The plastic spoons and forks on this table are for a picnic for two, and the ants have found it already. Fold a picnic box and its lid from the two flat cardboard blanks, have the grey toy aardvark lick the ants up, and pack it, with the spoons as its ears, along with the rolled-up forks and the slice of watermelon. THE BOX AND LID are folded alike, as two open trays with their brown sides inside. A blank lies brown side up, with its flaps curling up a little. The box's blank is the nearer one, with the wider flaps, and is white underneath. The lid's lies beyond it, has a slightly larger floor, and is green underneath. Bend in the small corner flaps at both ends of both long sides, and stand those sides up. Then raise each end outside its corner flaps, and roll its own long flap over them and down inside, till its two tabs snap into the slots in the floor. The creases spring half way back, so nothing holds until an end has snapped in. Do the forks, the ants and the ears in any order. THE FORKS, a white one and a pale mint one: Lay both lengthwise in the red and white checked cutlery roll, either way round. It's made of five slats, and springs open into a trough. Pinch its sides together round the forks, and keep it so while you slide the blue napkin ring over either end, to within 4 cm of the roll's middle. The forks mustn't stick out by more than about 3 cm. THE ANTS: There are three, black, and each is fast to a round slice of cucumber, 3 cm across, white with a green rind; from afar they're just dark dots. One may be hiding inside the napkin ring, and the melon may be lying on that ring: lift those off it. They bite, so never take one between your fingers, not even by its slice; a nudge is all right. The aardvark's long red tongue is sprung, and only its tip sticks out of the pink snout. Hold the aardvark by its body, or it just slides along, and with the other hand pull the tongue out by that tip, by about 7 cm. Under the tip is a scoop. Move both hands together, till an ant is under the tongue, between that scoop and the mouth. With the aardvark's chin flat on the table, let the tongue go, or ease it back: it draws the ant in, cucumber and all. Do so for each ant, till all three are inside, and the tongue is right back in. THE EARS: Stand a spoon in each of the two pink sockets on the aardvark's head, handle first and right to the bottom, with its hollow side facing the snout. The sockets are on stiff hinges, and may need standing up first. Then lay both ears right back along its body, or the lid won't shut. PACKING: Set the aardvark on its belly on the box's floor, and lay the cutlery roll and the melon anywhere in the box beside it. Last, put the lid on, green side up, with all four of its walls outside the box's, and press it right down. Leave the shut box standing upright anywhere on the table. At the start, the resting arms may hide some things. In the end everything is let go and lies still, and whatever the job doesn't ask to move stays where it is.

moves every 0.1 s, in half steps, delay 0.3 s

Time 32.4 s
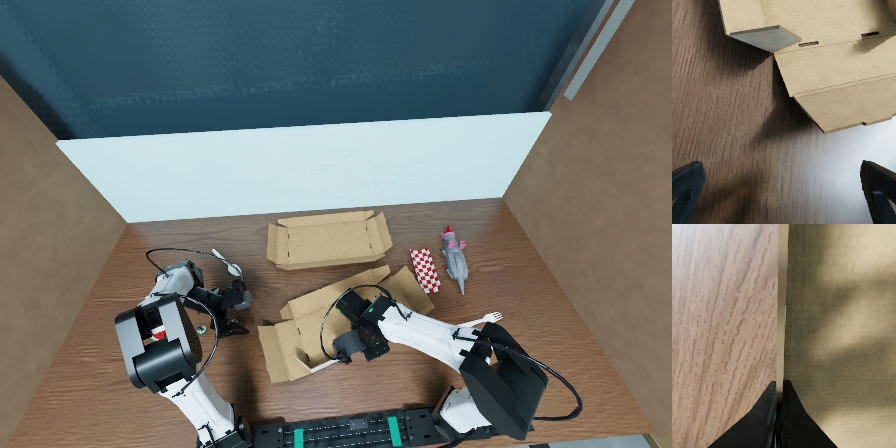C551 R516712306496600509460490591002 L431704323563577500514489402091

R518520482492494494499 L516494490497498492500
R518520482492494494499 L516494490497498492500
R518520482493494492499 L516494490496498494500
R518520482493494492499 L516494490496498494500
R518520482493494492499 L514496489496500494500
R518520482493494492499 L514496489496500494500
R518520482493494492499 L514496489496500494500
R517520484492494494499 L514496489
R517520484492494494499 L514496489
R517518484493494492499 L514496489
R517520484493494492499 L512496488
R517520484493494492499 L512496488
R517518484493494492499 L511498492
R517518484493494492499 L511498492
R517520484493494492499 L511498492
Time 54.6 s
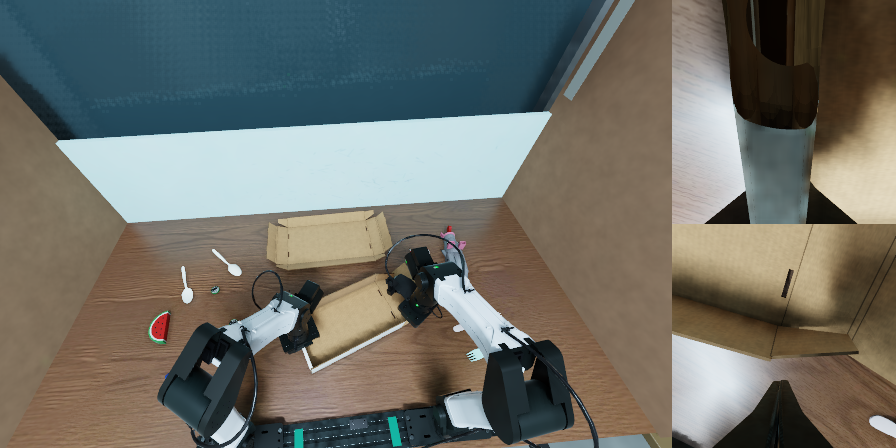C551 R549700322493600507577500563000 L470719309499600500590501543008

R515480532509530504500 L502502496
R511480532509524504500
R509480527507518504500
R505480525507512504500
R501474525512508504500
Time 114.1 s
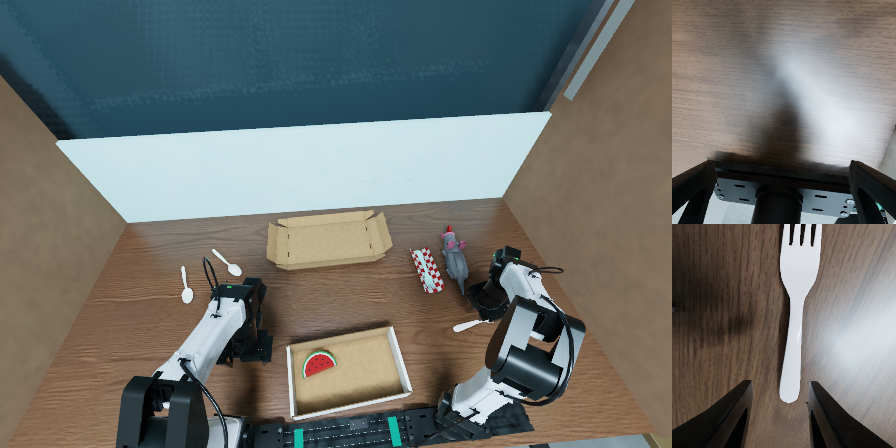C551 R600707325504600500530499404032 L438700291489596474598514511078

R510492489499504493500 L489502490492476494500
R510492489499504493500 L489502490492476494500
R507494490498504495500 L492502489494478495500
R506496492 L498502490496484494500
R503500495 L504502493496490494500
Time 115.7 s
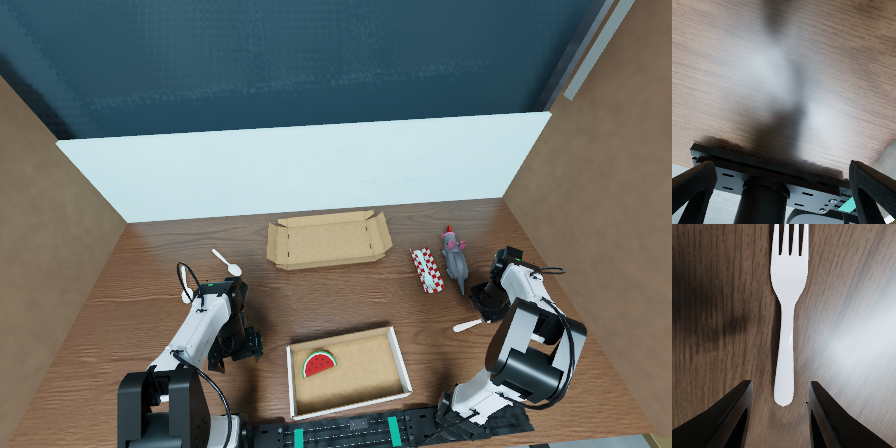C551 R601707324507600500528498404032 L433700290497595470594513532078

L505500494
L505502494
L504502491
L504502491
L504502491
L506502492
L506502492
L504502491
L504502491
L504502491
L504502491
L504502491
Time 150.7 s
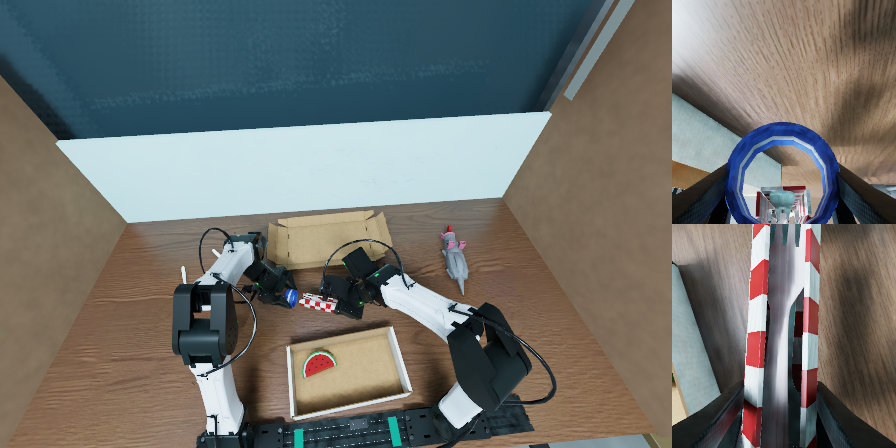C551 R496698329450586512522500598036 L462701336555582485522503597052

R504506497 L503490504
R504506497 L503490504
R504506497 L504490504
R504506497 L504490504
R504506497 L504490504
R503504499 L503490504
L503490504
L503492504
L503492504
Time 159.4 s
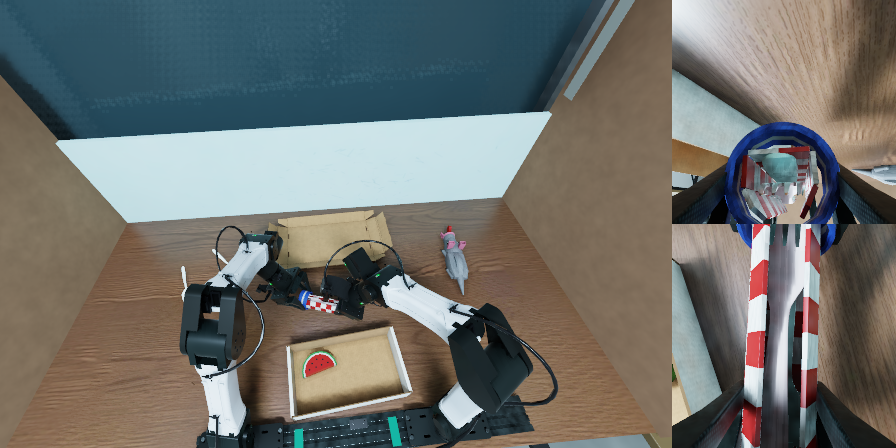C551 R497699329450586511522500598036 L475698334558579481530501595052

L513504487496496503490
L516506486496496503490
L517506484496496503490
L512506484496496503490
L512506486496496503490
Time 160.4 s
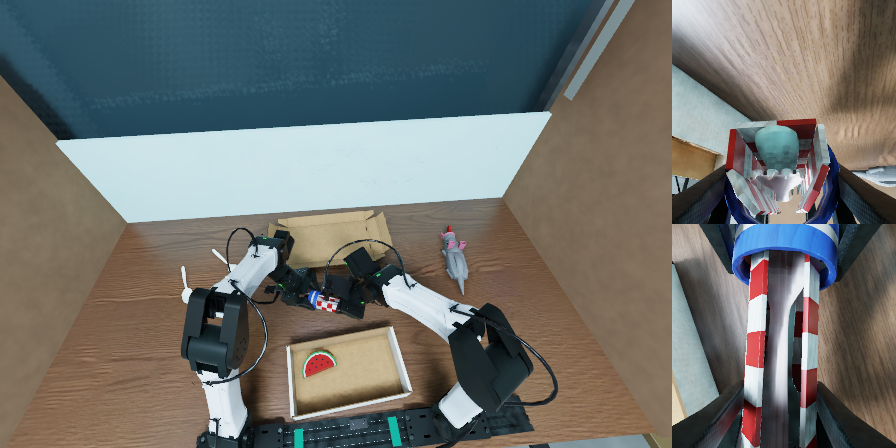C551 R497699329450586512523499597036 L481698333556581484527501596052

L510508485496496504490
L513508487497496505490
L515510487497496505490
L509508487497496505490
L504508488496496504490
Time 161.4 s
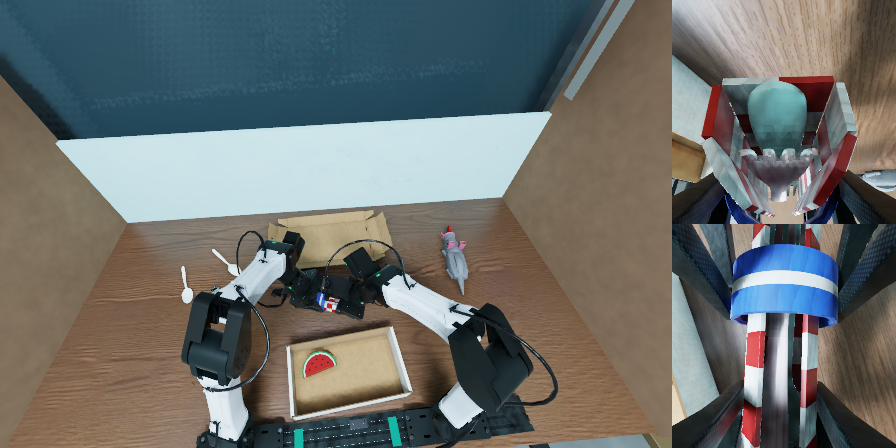C551 R497699329450586512523499597036 L486698332555582486522501597052

L495508491
L497508492
L498506495
R503500504 L497506496
R503500504 L497506496
R503500504 L497506496
R503500504 L497506496
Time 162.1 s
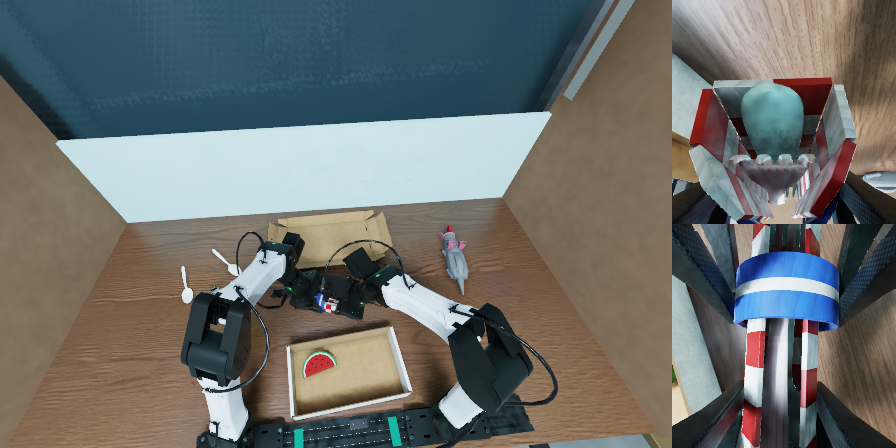C551 R496699328449585511522500598036 L486698331555582486522502598052

R503500504 L497506496
R503500504 L497506496
R503500504 L497504496
R503500504 L499504497
R503500504
R503500504
R503500504
R503500504
hold
L496498503502500501524
L491496505503498499524
L494496504503498499520
L495496502
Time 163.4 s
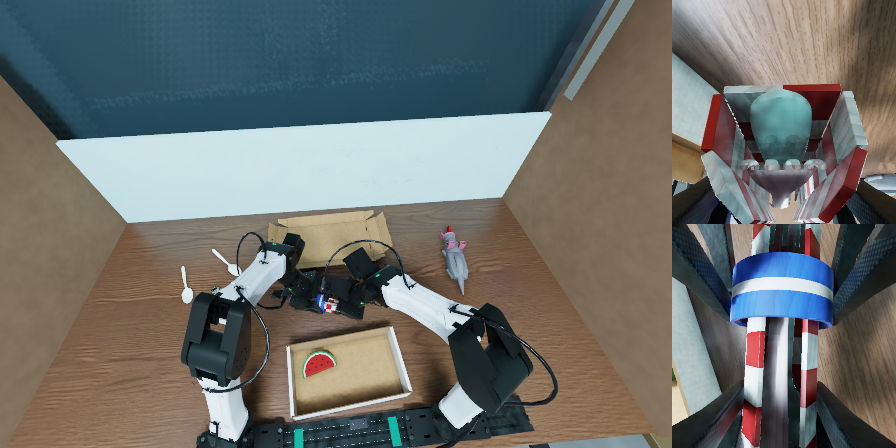C551 R497699329450586511522500598036 L486699331554583486522502597053

L479474510
L462452517503498499500
L459440529508500497500
L451436540511502496500
L445440535505504498500
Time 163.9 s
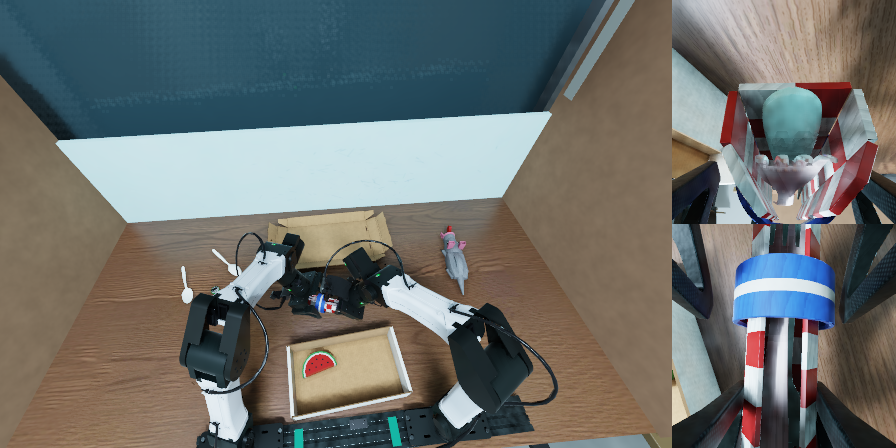C551 R497699329450586512522500598036 L484698330554583485521504598074

R511490478509488495490 L432468547508506506500
R521480457518474491490 L427502558512508517500
R535480439525464486490 L435526550512512530500
R535484435528458485490 L445528540511514541500
R538496436529456483490 L448522537513514546500
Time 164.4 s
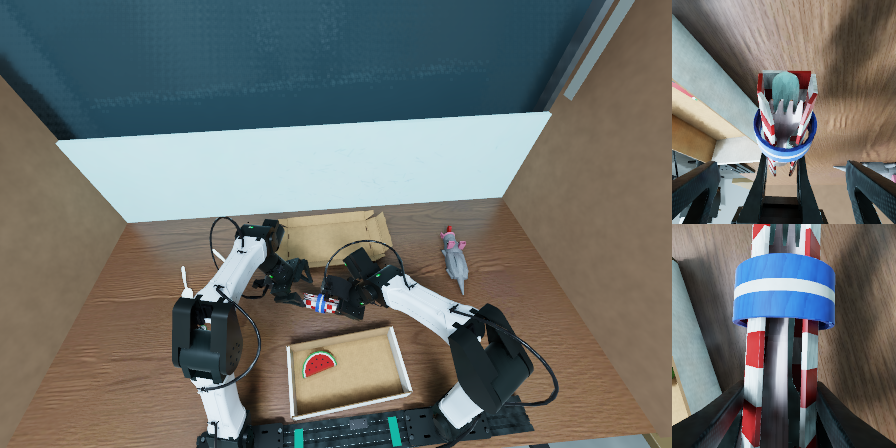C551 R498699328451586511521499598036 L474686335553584487520503598074

R543506436528456480490 L446522538513514551500
R543506436529454481490 L446526538512514553500
R542504438530454484490 L442526540514512554500
R543528445527462486490 L438532534511512555500
R542552452522470491490 L436538526508512555500
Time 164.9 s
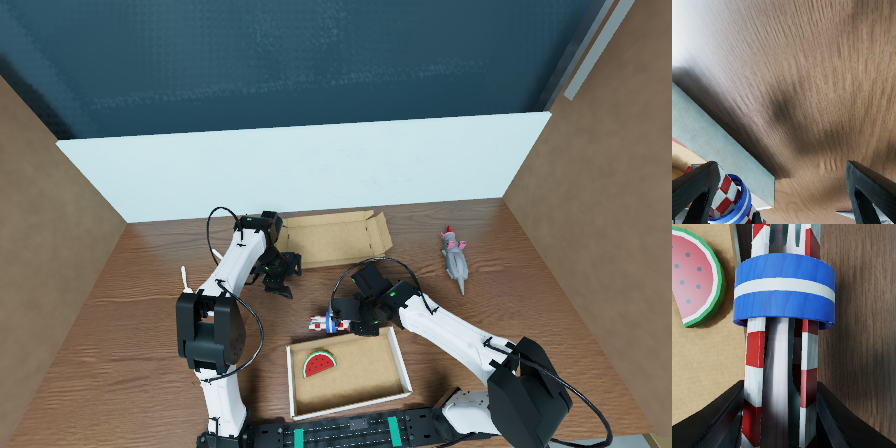C551 R505696315456589514497483599036 L465689341531595492525500597074

R537576471512480490490 L442534527508512551500
R532584489504488491490 L448530523506510546500
R529586501500494491490 L454530517502510541500
R527576500495496491490 L461530512499508533500
R522560495495496493490 L456520516506508537460
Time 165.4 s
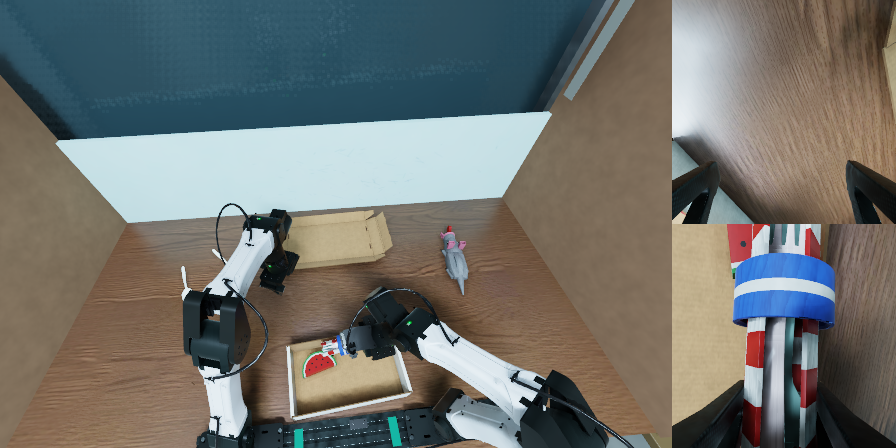C551 R512703306458589518477470593036 L456692346502600500531500595074

R521550495496496494490 L449510522513510542460
R522546491495496491490 L457506514509508536477
R524540487495496488490 L457500514509508536495
R523534485495496488490 L458498517511508537500
R523534485495496488490 L458498517511508537500
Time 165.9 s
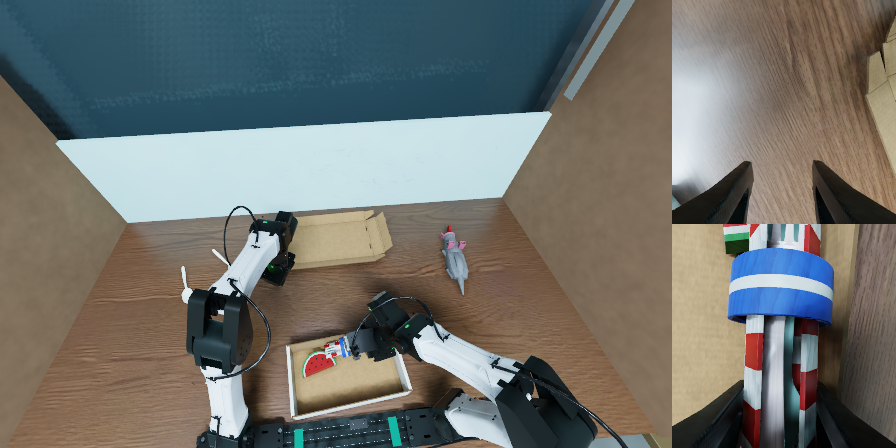C551 R514712308456588518477469592035 L451694349482598507534499594034

R523534485495498488490 L466494510506508528500
R523534485495498487515 L469492509505506525500
R523534485495498487515 L471492510506506523500
R522532487495498487513 L472494511508506524500
R514522489497498492500 L471494510507508526500
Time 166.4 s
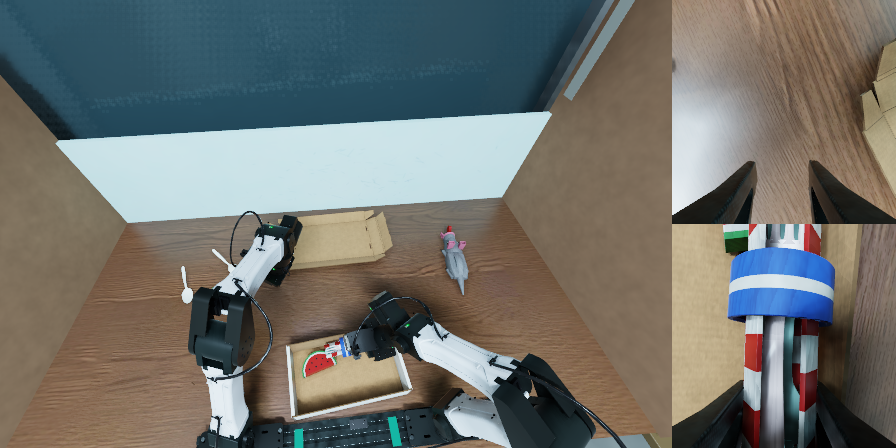C551 R514712308455588518477470592036 L445695352465593514537500593031

R512518490496496494500 L471492510507508526500
R510518489496498494500 L474490507505506522500
R510518489496498494500 L480490504501504516500
R510516489496498496500 L485490504501504512500
R512516490496498496500 L489492504500504509500
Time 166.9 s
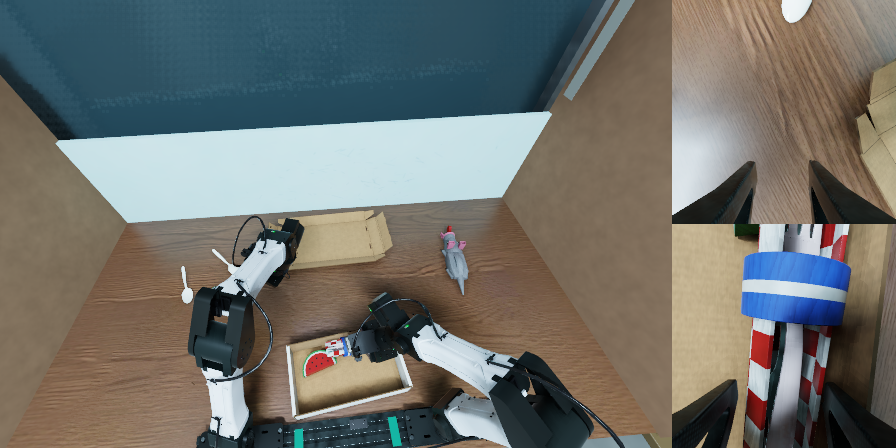C551 R516714308459589518476471592049 L442696354456588520540499592031

R510516489496498496500 L490492502501504507500
R510516489496498496500 L490492502499504506500
R510516489496498496500 L492492503499504506500
R510516489496498496500 L492492503499502506500
R510516489496498496500 L492492503499502506500
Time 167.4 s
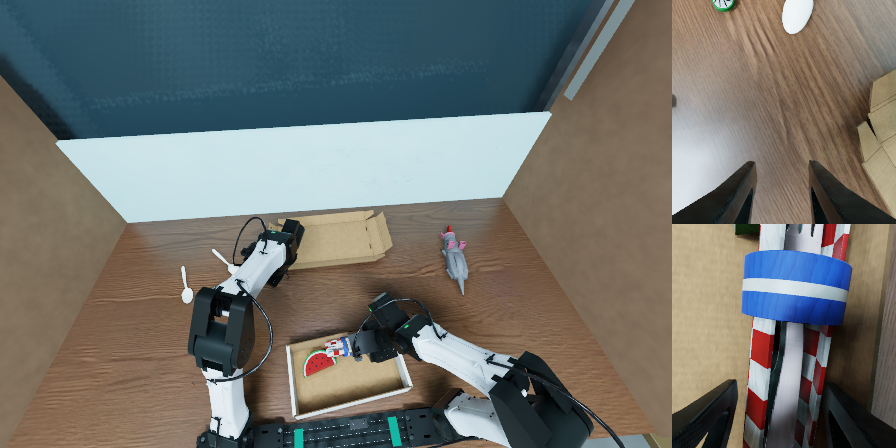C551 R516714308459589518475470592049 L441696354454586520540500592031

R509514491 L492492503501502507500
R505510494 L492492503501502507500
R503506495 L492492503499502506500
R503504495 L492492503499502506500
R503504495 L492492503499502506500
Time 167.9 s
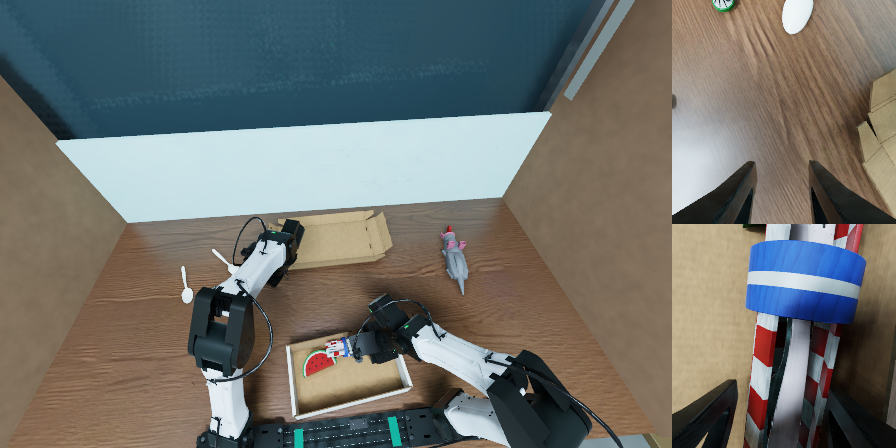C551 R517716307460590516474472592049 L441696354453586521540500592031

R503504495 L492492503499502506500
R502504496 L492492503499502506500
R503504495 L492492503499502506500
R502504496 L494492504
R502504496 L496494504
L497494505
L498496504
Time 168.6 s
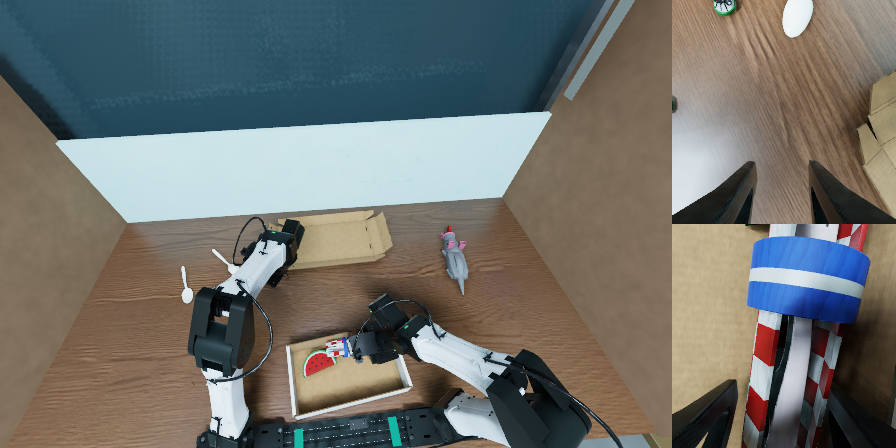C551 R517716307460590516474472593049 L441696354452585521540500591031

L500496504
L500496504
L500496504
L500496504
L500496504
L500496504
L487500513509504513500
L471504522515506528500
R498470504504500502500 L457510519514506531500
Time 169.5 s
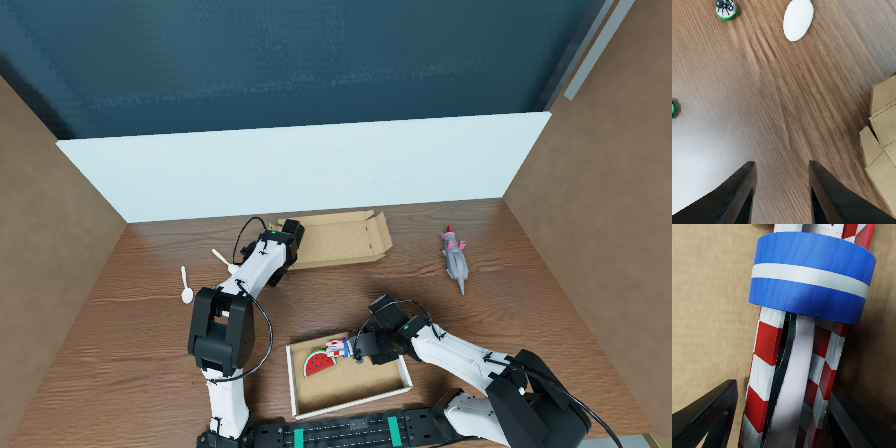C551 R517716307460590516474473593049 L440695354451585521541501591031

R498440508507500504500 L445514506505506531500
R490406520513500509500 L443510507502506528500
R477400538520500514500 L448508501500504522500
R480402537518500513500 L437520506495506515500
R490410524513500509500 L428534514491510509500
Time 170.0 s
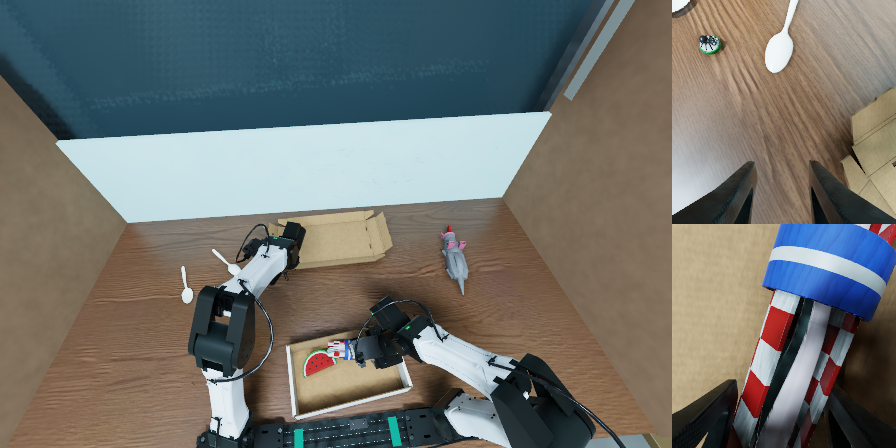C551 R519715303463592512473478594049 L437696360442575532545497589031

R492404521513500509500 L419544520488512507500
R488412523514500512500 L436548508482512505500
R487420522514500512500 L443550516484516501500
R488426519511500510500 L446552529485518499500
R488422516511500510500 L434552534487520498500
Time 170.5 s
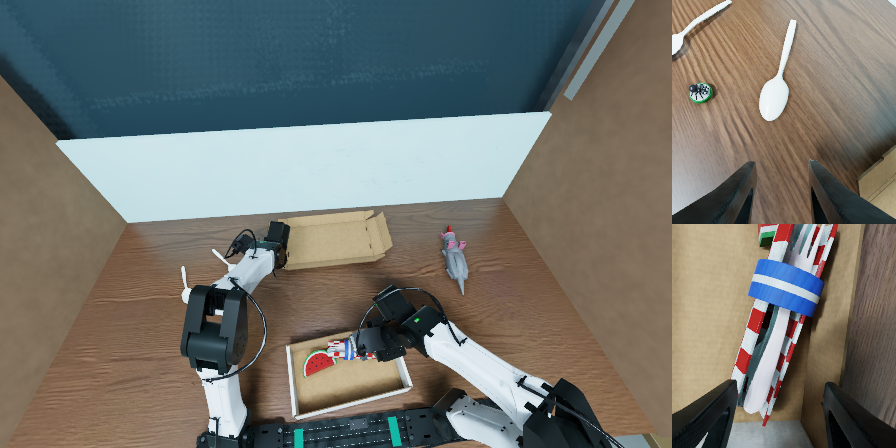C551 R519700305461591515473473593049 L422696367437568537549497587031

R487430518513500511500 L447548525486516497500
R507458526507506508500 L448546528488518496500
R531486533500512504500 L446546538491520496500
R544502537496514504500 L434546548493522496500
R527502527497506505500 L450538533491518496500
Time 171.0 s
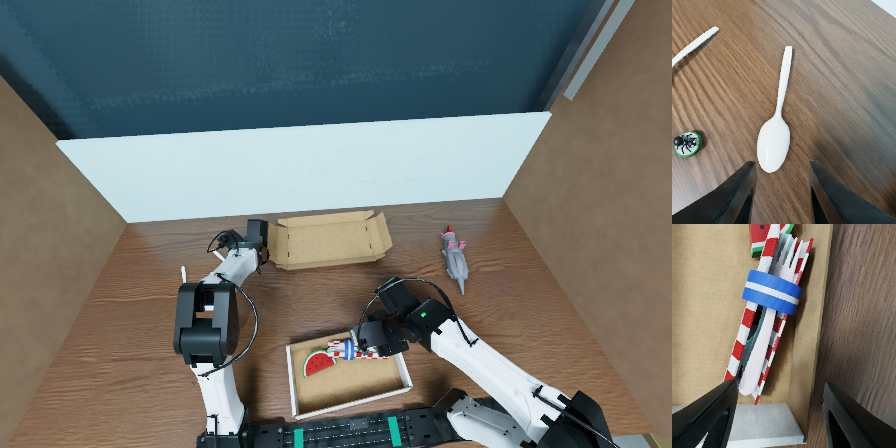C551 R520694306461591516475473593049 L411700373440568541555499583031

R522498524498508508500 L454538535491516496500
R522492524499516511500 L451536545496514496500
R528494529499524511500 L435540550498512495500
R516494521500516509500 L448538532496508496500
R524496528499524511500 L475532519496508496500
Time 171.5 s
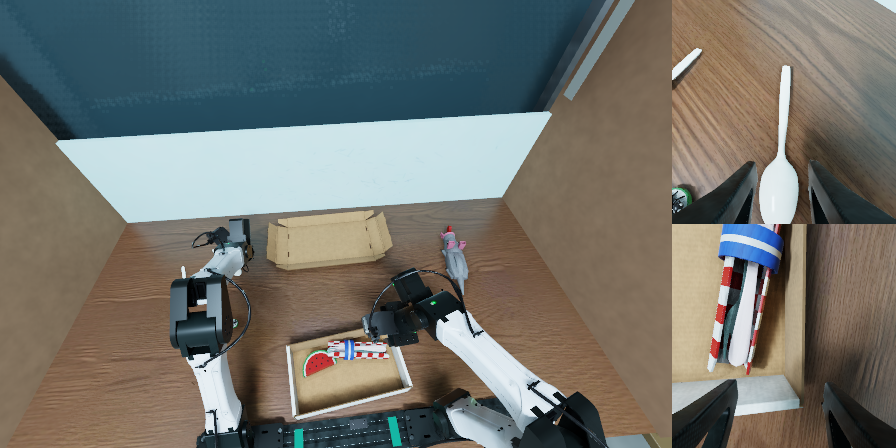C551 R528695311463591517484476596049 L400703379443569544561501579031

R538498537496534513500 L497524514498508495500
R549500545495544515500 L503520513501506494500
R551500545496544516500 L504520511501504494500
R549490553500544518540 L504520511500504496500
R549480560502544519540 L504520511500504496500
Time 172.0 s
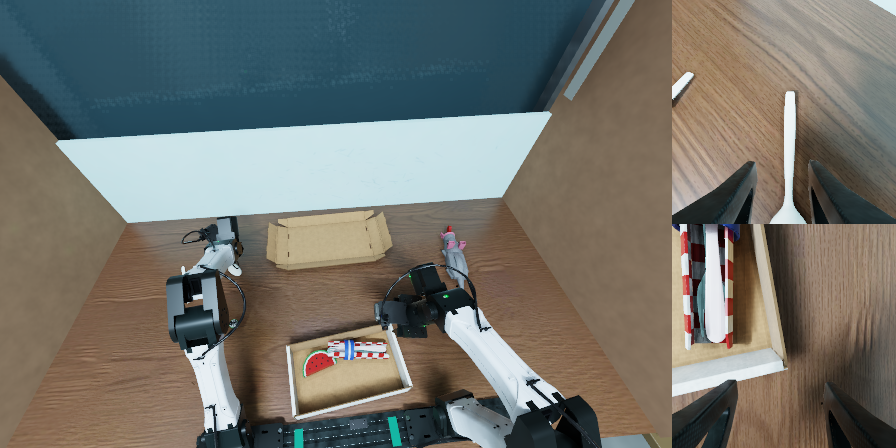C551 R536696317464591522503477597049 L392706383444570544563502578031

R530478548504532515521 L504520511500504496500
R532474552508532515500 L504520511500502496500
R542472559510538516500 L504520511501502494500
R555476565507546517500 L503522508501502494500
R557476566506548519500 L502524505498502495500
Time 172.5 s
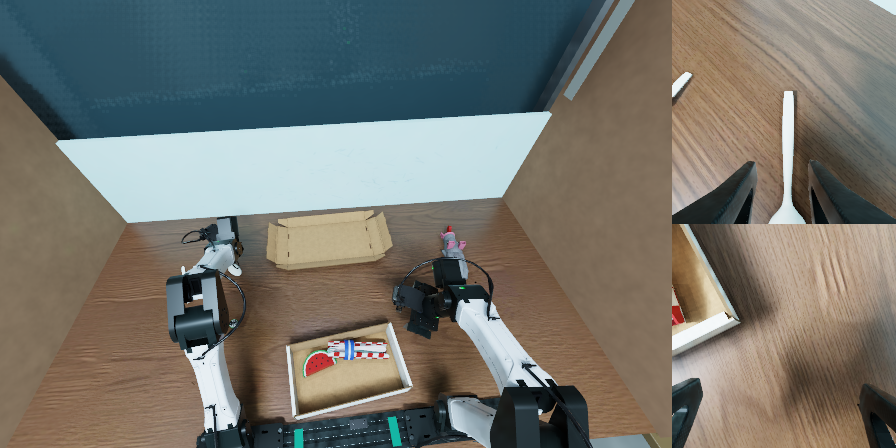C551 R548698325465589529531482593089 L392706383444570544563502577031

R558476567508548520500 L504524506498502495500
R560474568509548518500 L504524506500502496500
R559474565509548518500 L504524506500502496500
R560474568511548519500 L504524506498502495500
R563474567512550517500 L502524505498502495500
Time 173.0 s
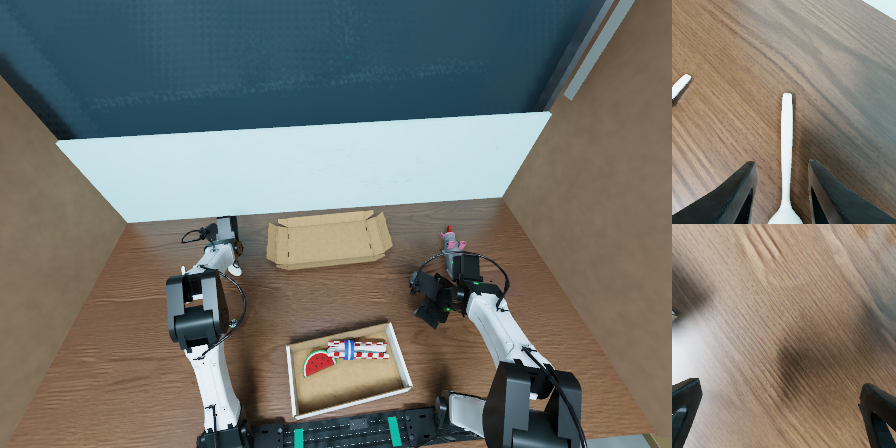C551 R560699333469587539558484580089 L392705384444570545563502577031

R563476567512550517500 L502524505498502495500
R564476565512550517500 L502524505498502495500
R568476565512552517500 L504524506498502495500
R571476564513552515500 L504524506498502495500
R573476565513554515500 L504522504
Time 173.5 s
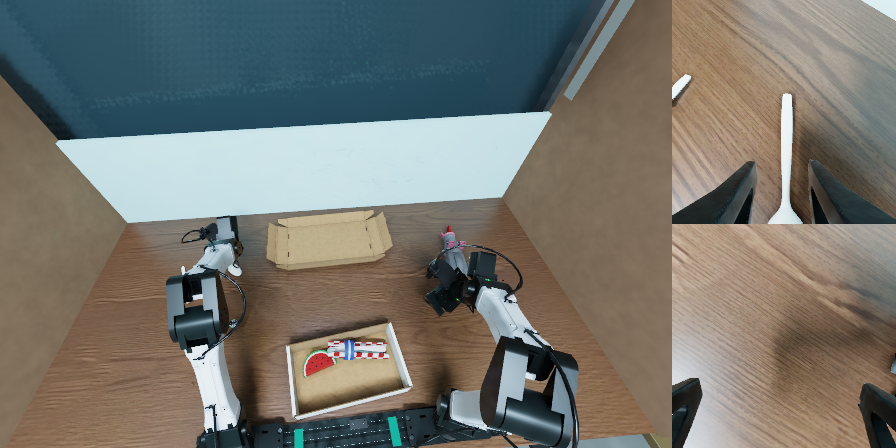C551 R573701344477583551582488556089 L392705384444570545563502577031

R575478564513554513500 L503518504
R578478563513554513500 L503516504
R581478562514556512500 L503516504
R581478562514556512500 L503516504
R577478561512544508500 L503516504
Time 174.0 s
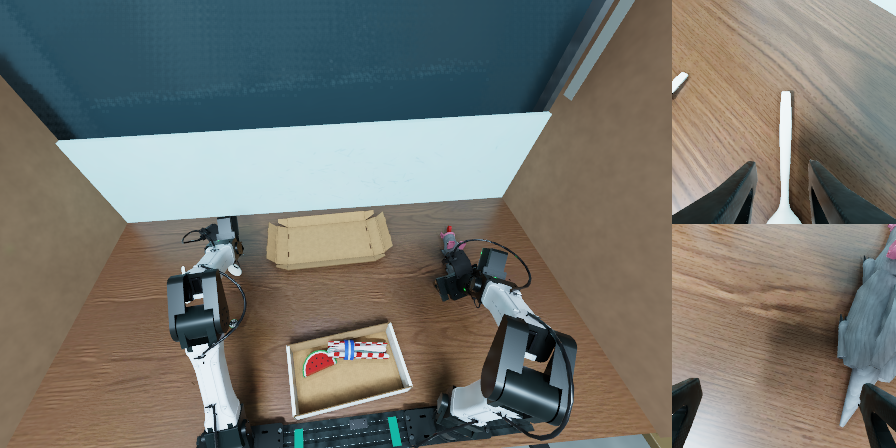C551 R586702353488578561596494527089 L392706384444570544564502577031

R574478554509532504500 L503516504
R566474551511520501500 L503516504
R557472546512514499500 L503514504
R548470544513510497500 L501508503
R539470539511508496500
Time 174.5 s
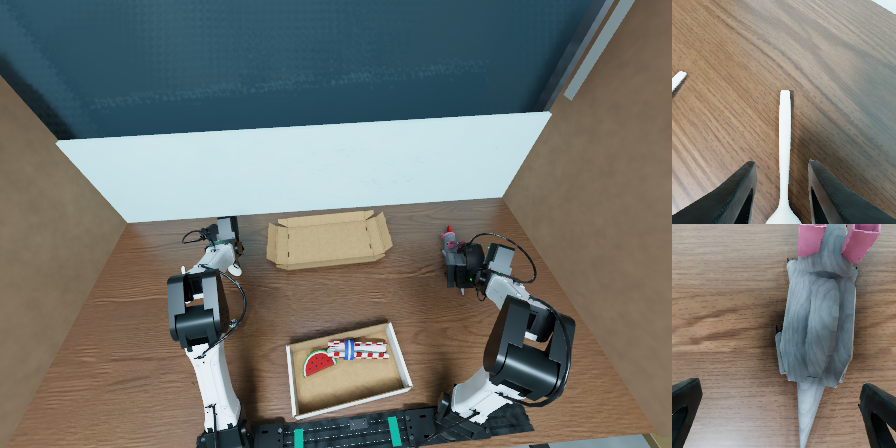C551 R597704361498577564600499504089 L393707384445571544564502577031

R529468532510506498500 L498498504
R522468527510506498500 L496498503
R517474520508504497500 L500496500
R511480514505504498500 L504496497
R510484512504504500500 L506494496502502501500
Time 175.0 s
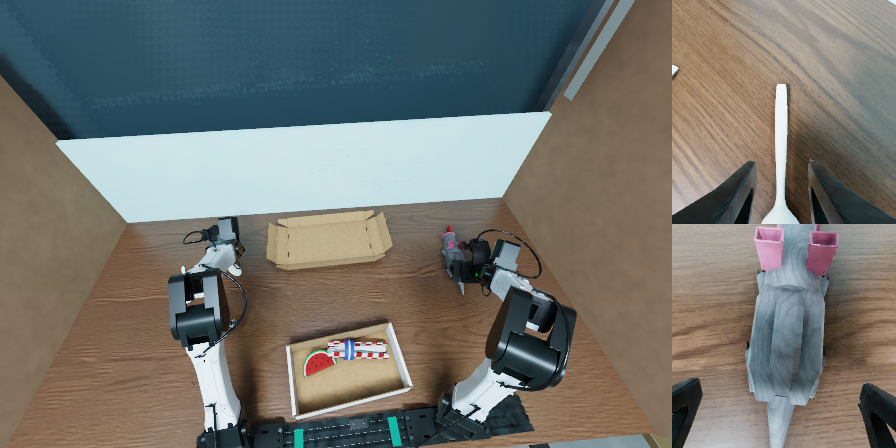C551 R602704364500576565600499501089 L393708385446572545565501576031

R507490508 L507494495
R504494504502504501500 L509492491
R505496503 L511494487
R505494503 L509496487
R505494503 L506496487
R505494503 L507496486
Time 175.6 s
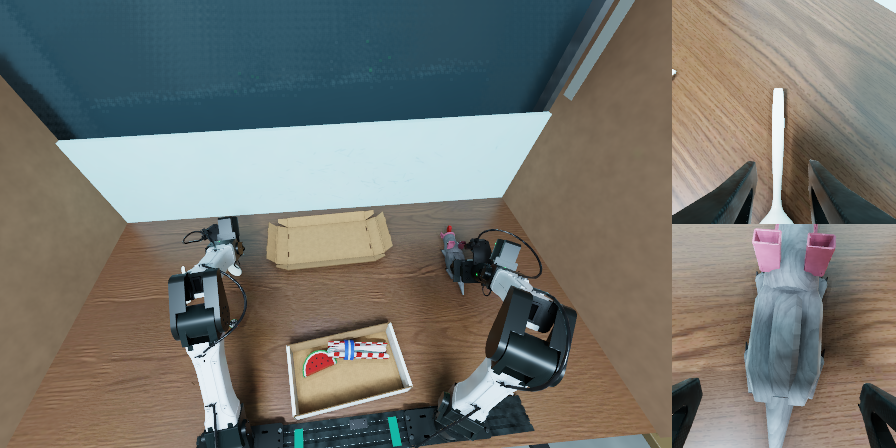C551 R602704364500576565600499501089 L393708385446571546565500576031

R505494503 L506496487
R505494503 L506494487
R504494504 L506494487
R504494504 L506496487
R505494503 L506496487
R505494503 L507496486
R504494504 L507494486
R505494503 L506494487
R504494504 L506494487
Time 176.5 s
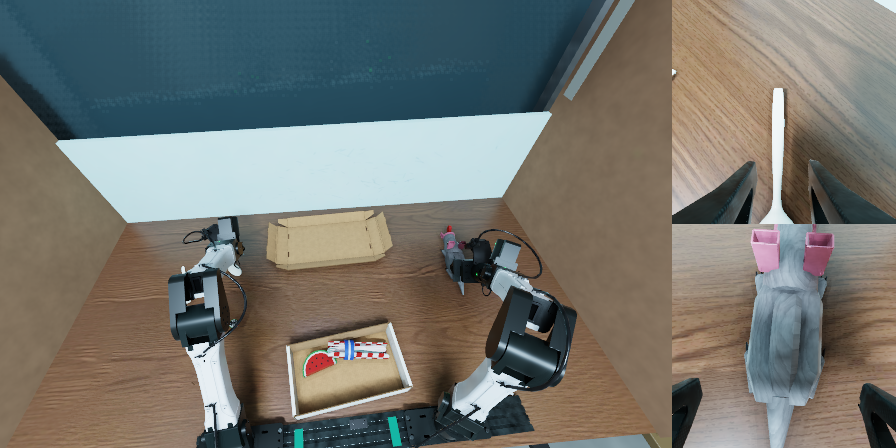C551 R602704364500576565600500500089 L393708385446571545565500576031

R505494503 L506496487
R504494504 L506494487
R505494503 L506494487
R505494503 L506494487
R504494504 L506494487
R504494504 L506494487
R504494504 L506494487
R504494504 L505488494
R504494504 L503484499
R505494503 L503484499
R504494504 L503484499
R503494504 L503484499
R503494504 L502486501
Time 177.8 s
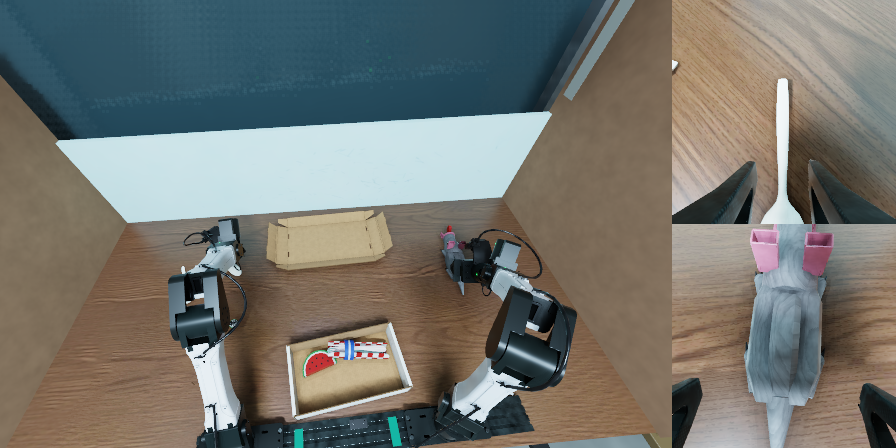C551 R602704364501576565600500499089 L394709384447572544565501576031

R503494504 L502486501
R503494504 L503486499
R501514525 L488512507500500500500
R499532547504502497500 L471536513500498500500
R500534545 L471540513
R496544545 L466566514
R499544551 L463576520
R495556533500500500500 L473584509494498499500
R485564504494500504500 L484588492490500497500
R485540495 L491562491492500498500
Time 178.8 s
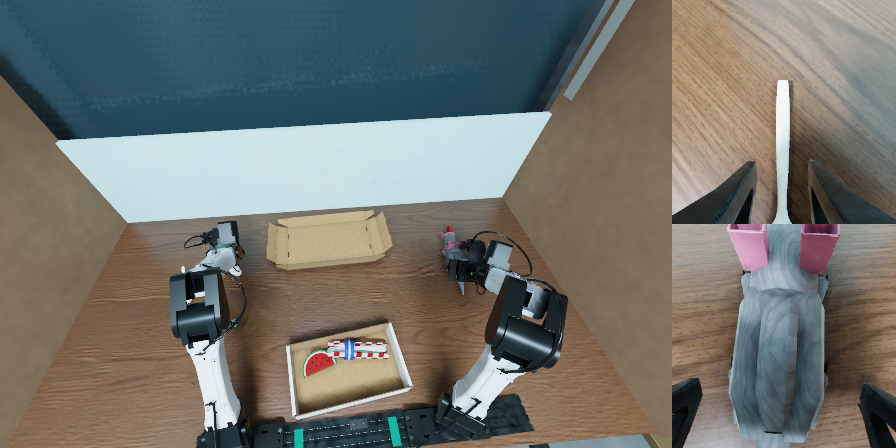C551 R603712370502576565600499497089 L391714385446571545564500576031

R484526492 L493552488492500498500
R485518495 L495550484490500497500
R487516496 L493550483490500497500
R485516495497498501460 L494552481487500498470
R485516495497498501460 L494552481487500498470
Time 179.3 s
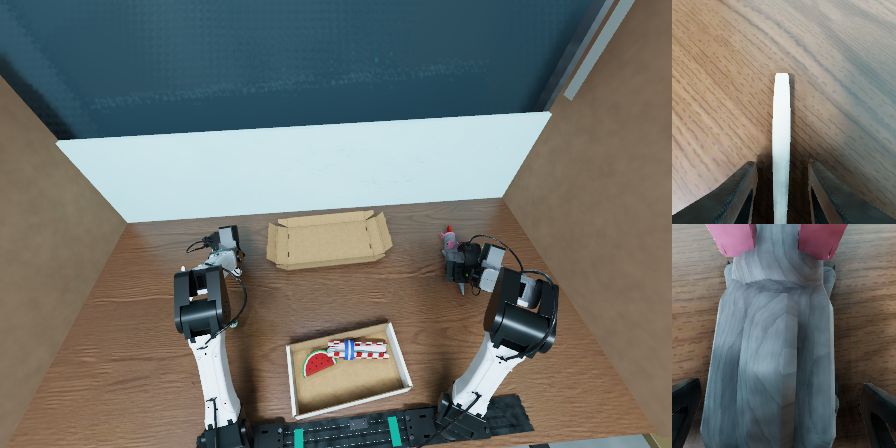C551 R603719372503576565600499496089 L389720387446571546564500577031

R487516496497498501460 L495552482488500496490
R487516494496498500460 L495552482488500496494
R487518494496498500460 L495550482488500496494
R487516494 L495552482488500496494
R487516496 L495550482488500496494
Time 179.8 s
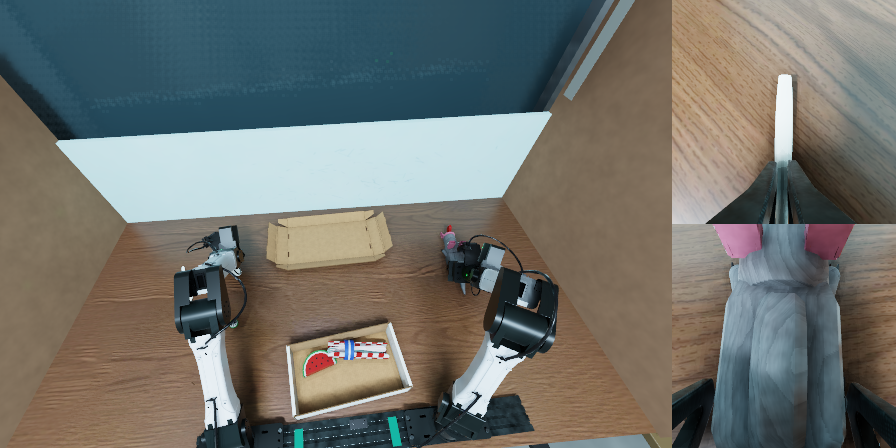C551 R603719372503576565600500496074 L389720387446570546564500576007

R487516496 L494552481488500496494
R488514496 L495546487490500497494
R492510498 L496540489492500498494
R496474504500498500490 L496506498495500497494
R500436509503498499490 L497470505498500499494
R500416509 L499454506
R505402509506500496490 L499438511502502501494
R508412520512500495490 L496438516506502501494
R511418528515500492490 L494440521510502503494
R510428529517498493490 L495450520510500503494
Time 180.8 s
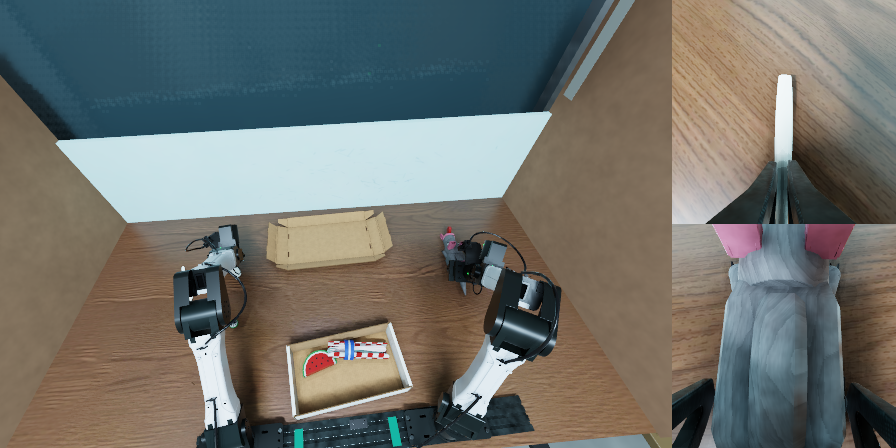C551 R602717370501580560600502496074 L390720385447573542564503576007

R507432526517498493490 L496460516508500502494
R506432528517498493490 L495464515506500501494
R506432528519498494490 L495462515508500502494
R506432528519498494490 L494462517508500502494
R506432528519498494490 L494464517508500502494
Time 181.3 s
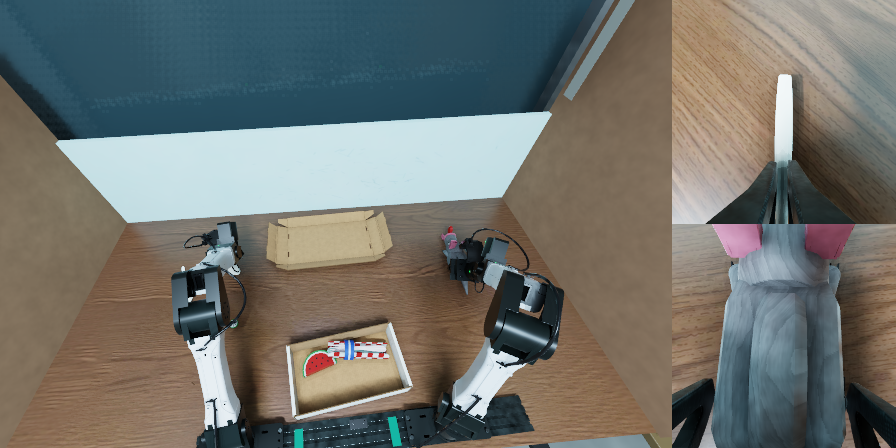C551 R602715369501581559600502495074 L390717386447573542565503576007

R506432528519498494490 L494464517508500502494
R505432527519498494490 L494464517508500502494
R505432527519498494490 L494464517508500502494
R505440525516498495490 L496464518508500502494
R504452524513498495490 L496470513506500501494
R503456521511498496490 L497480505
R503458521511498496490 L498486504
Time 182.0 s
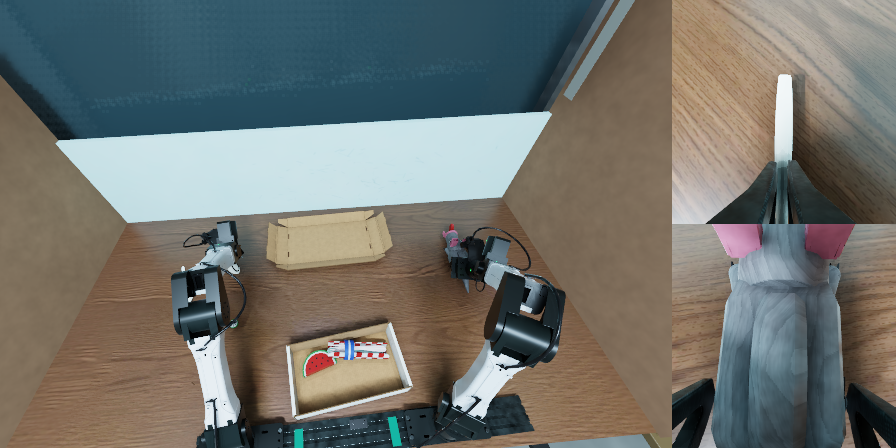C551 R603712370502580560600501495074 L390716387447573543565502576007

R503458521511498496490 L498486504
R502462519511498496490 L498486504
R500462518511498496490 L498486504
R500462518511498496490 L498486504
R500462518511498496490 L498486504
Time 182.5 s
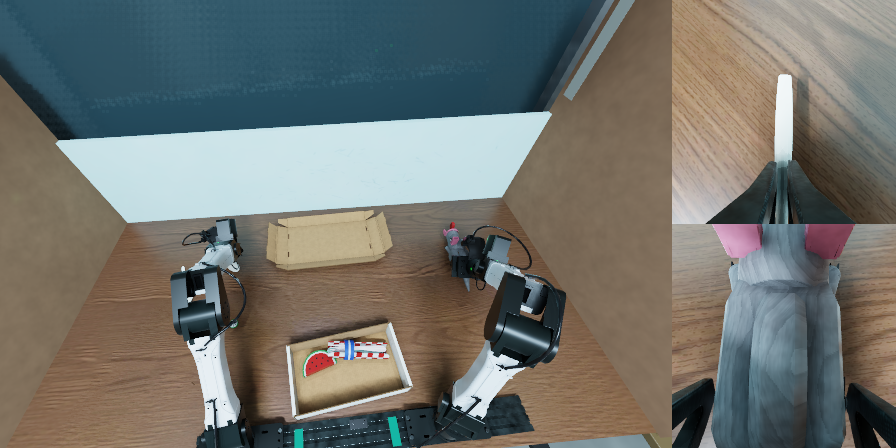C551 R603711370503579561600501495074 L390714387447572544565501576007

R500462518511498496490 L498486504
R500462518511498496490 L498486504
R501464516510498498490 L498486504
R499470515508498497490 L498486504
R497482510505498498490 L498490504
R496494504 L499494502
R496496504
R496496504
R496496504
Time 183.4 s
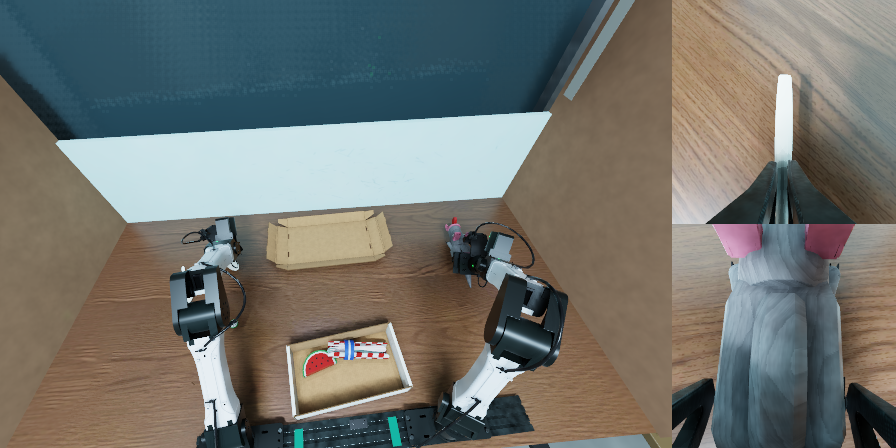C551 R604707372504577564600499495074 L389713388447572545565501576007

R484470501 L512500472
R472446497 L525498445497502501494
R464422496 L535502419494502499494
R473428500 L532512431491502500494
R461460488502496501490 L534514432491490500494
R445496471495492502490 L532512427491478500494
R426522456489490504490 L531504415493468501494
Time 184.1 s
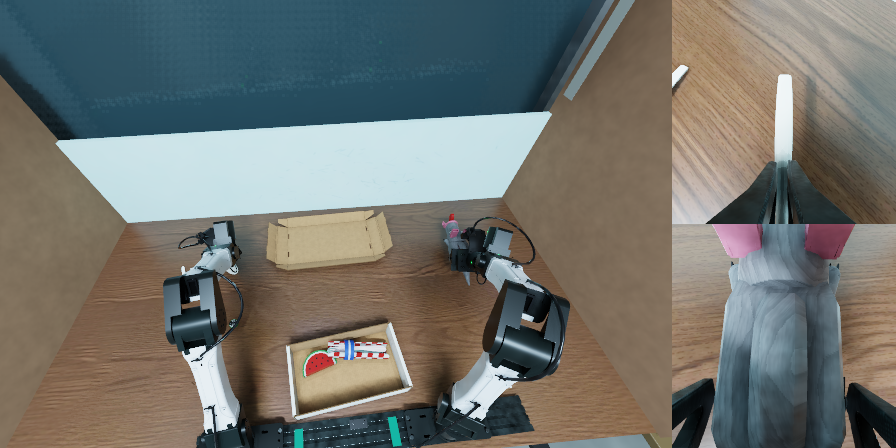C551 R599699371503576564600499497074 L392708381447571546565500576007

R437536456487492505490 L518504433496472503494
R439540456487484505490 L512498430498466504494
R439536456487474503490 L515498416496458503494
R436534457488470501490 L518498419496460504494
R423528457492460503490 L520480427504456506494
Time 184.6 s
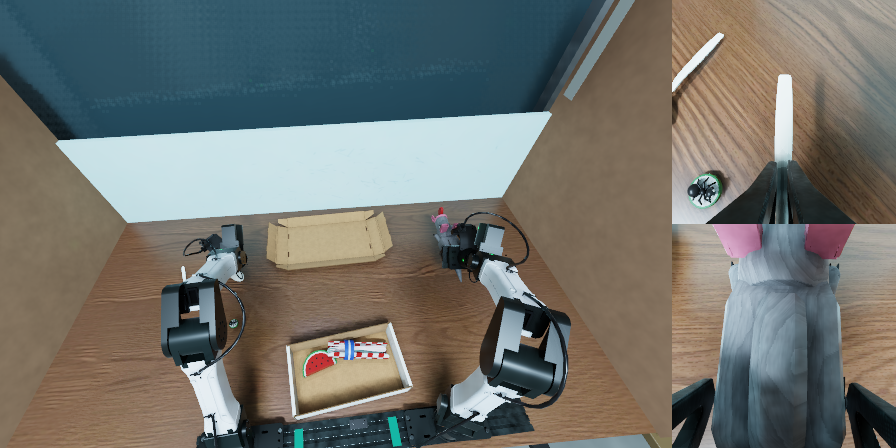C551 R589692369499574567600499503074 L398704370444573539558501582007

R415528456492456503490 L518470428508452506494
R423530457492458503490 L513472442510456507494
R420530458492456503490 L516468445512454508494
R417530456492454503490 L522466442512454508494
R421532456491458505490 L522468451513458509494
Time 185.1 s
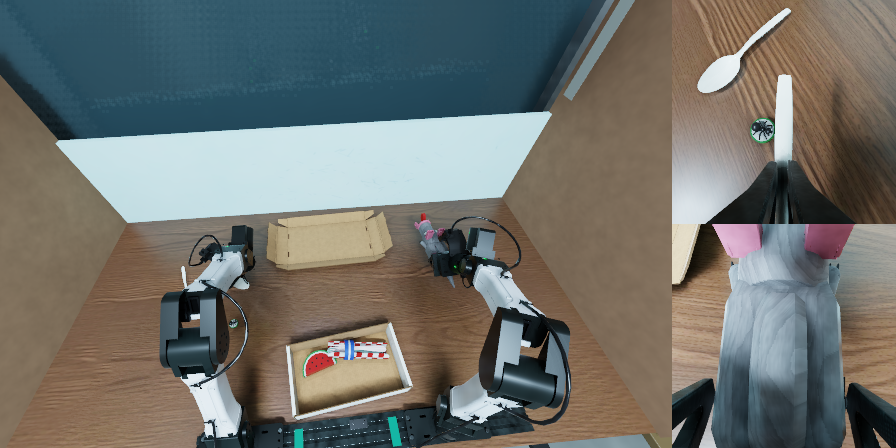C551 R578693364488576564598499520074 L404699356437574522538505592007

R416530454493454505490 L537478462513456509494
R413530450493452505490 L551488465507452508494
R423530453493458505490 L548504479507458508494
R418518462496454504490 L536512495511468492494
R414506466498450504490 L527508495512476477494
